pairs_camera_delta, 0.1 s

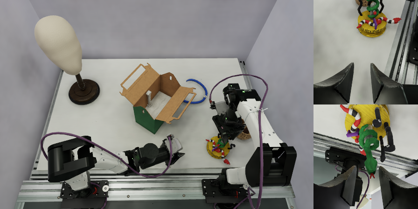R 305 145 867, -1 58 82, 94 -28 21, 40. L 106 199 871, 90 -21 39, 39 79 -48, 30. Camera 952, 1 -53 -85

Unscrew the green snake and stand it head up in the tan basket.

R: position x=-2 y=-14 z=+3 rotation rx=+1.4 ry=+18.8 rz=+28.2 grip=+1 | L: position x=+0 y=+0 z=+0 grip=+1
